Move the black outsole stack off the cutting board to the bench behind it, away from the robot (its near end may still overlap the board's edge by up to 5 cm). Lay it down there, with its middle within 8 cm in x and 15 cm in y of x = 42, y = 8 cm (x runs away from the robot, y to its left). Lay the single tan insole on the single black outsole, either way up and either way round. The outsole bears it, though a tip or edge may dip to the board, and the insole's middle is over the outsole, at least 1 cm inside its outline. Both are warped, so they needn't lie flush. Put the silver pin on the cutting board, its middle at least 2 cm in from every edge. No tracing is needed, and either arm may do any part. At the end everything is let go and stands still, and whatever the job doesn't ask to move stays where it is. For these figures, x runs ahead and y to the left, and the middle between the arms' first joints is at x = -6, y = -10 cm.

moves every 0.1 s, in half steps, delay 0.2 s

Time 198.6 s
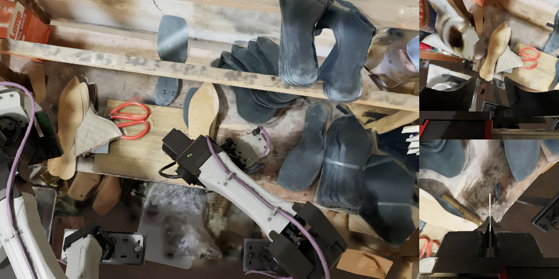C576 R514729289549582530553500415002 L404705299484575564598502522071

R498494502
R498494502
R498494502
R498494502
R498494502
R498496502
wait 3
R478486502500484500499
R456474502500468500499
R438470506500456500499
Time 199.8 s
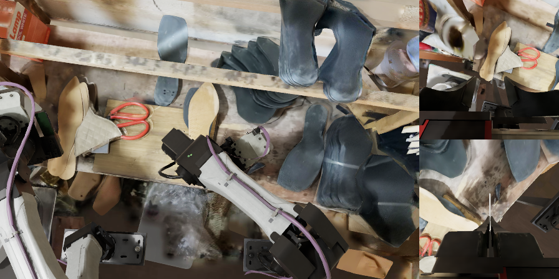C576 R513728289548582531554501416002 L404705299484575564598502522071

R436474508498452500499
R441486512498450498499
R437494518498448498499
R430504525500446500499
R423510533502446502499
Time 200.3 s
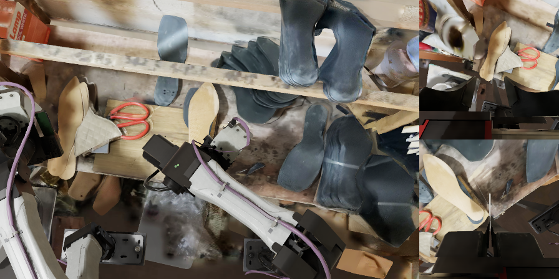C576 R503721289538582543575500434002 L404705299484575564598502522071

R417516536502446504499
R413520538502446504499
R409524539502444504499
R407524539503444506499
R403526537501444508499
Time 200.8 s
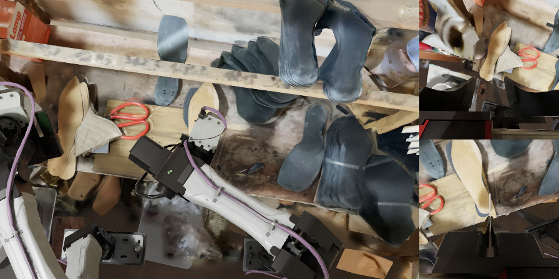C576 R493720292523582552592498462002 L404705299484575564598502522071

R399528536501442510499
R397550534499448510499
R398566530499454510499
R414566524499466510499
R429570519499478512499
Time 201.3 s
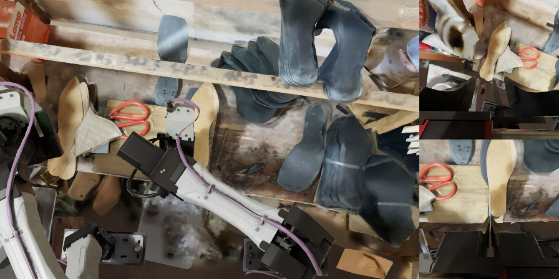C576 R481724297507582557600495495002 L404705299484575564598502522071

R443568513499488512499
R455574510499492512499
R459574508499494510499
R464564505499496510499
R464556505499498510499
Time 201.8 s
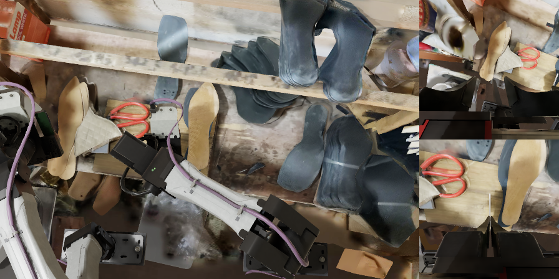C576 R475732298501582558600496504002 L404705299484575564598502522071

R468552505499498510499
R474554504497498510499
R478554504497498508499
R478554502497498508499
R478554504497498508499
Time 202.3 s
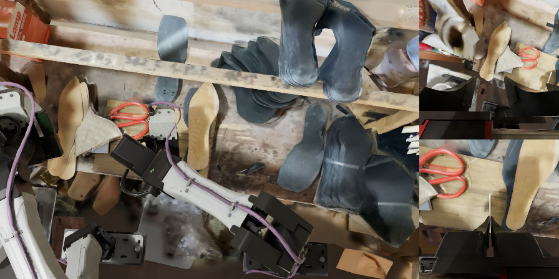C576 R474736299500581558600497504002 L404705299484575564598502522071

R478550502497498508499
R478544502497498508499
R478540502497498508499
R480538502497498508499
R482538502497498506499
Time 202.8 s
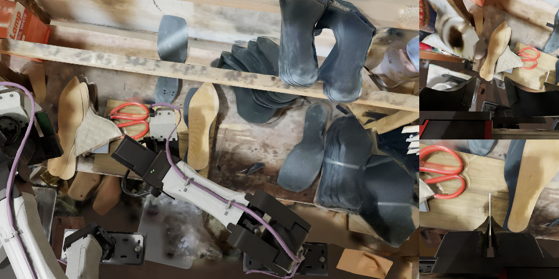C576 R473738299500581558600497504002 L404705299484575564598502522071

R482538502497498506499
R482538502497498506499
R482538502497498506499
R482538502497498506499
R482538502497498506499
R484532502497498506499
R484518503499500508499
R484504505501500508499
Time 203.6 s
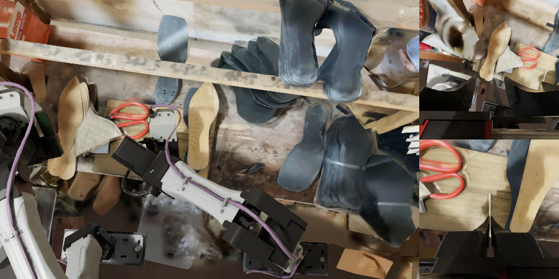C576 R473741299500582557600497505002 L404705299484575564598502522071

R488504503501500506499
R490504503
R492504505
R492504505
R492504505
R492504503
R492504505
R494504503
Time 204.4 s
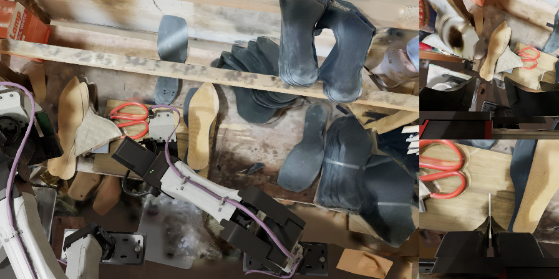C576 R471742299498582557600499505002 L404705299484575564598502522071

R494504503
R496504502
R496502502
R496504502
R496504502500500502525
R496502502500500502525
R496502502500500502519
R496502502
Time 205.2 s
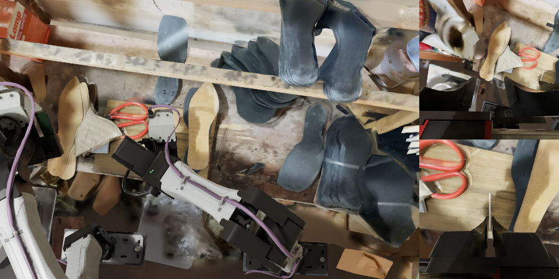C576 R471742299498582557600499505016 L404705299484575564598502522071

R496500502
R496500502
R496500502
R498472496
R497444490
R498418484
R494392482
R506370481507504507500
R524362478511508507500
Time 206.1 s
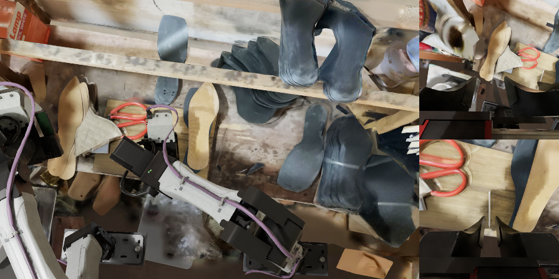C576 R471740297499583556600497507026 L404705299484575564598502522071

R554366475516512504500
R572368477520514502500
R561402488518514502500
R546436496514512501500
R530468497508510497500
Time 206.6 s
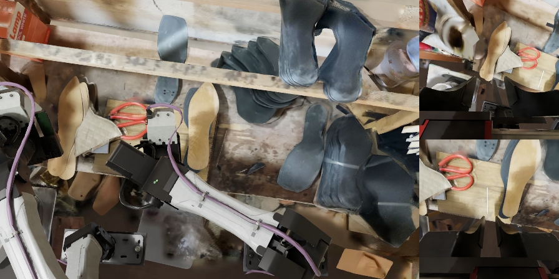C576 R475720293496580560600501506026 L404705299484575564598502522071

R522480498506508497500
R518480498506508499500
R516478500506508501500
R516478500506508501500
R516478498506506501500
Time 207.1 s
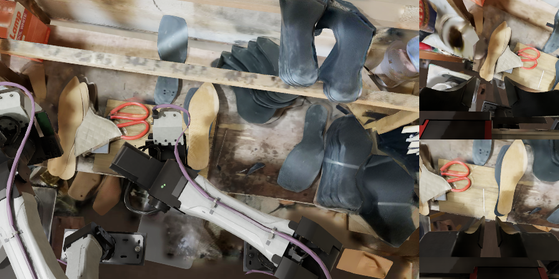C576 R477716293497578562600500504026 L404705299484575564598502522071

R516478498506506501500
R516480498506506499500
R516480498506506499500
R516480498506506501500
R516480498506506501500
R516480498506506501500
R514478501506506501500
R514478501506506501500
R514478499504506502500
R512478499504506502500
R512478499504506502500
R510478501504506504500
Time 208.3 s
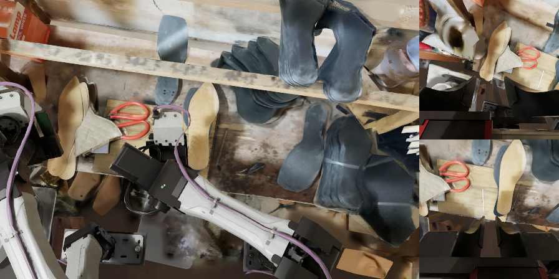C576 R478716293498578562600499504026 L404705299484575564598502522071

R508478501504504504500
R508478501504504504500
R508478501506504503500
R508476501506504503500
R508478501504504504500
R508478501504504504500
R508478501504504504500
R508478501504504504500
R508478501504504504500
R508478501504504504500
R508478501504504504500
R506484501
R502490502
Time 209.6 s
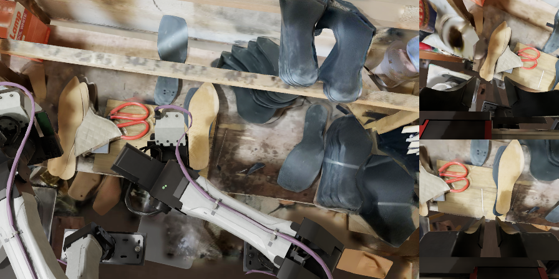C576 R479715293498578563600500503026 L404705299484575564598502522071

R500496502
hold
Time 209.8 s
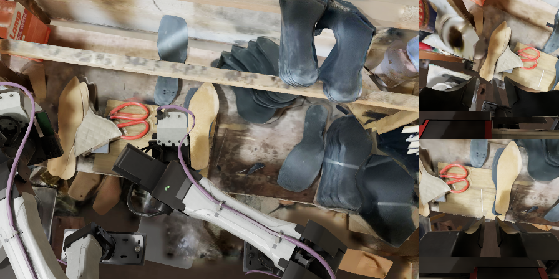C576 R479714293498577563600500502026 L404705299484575564598502522071

done
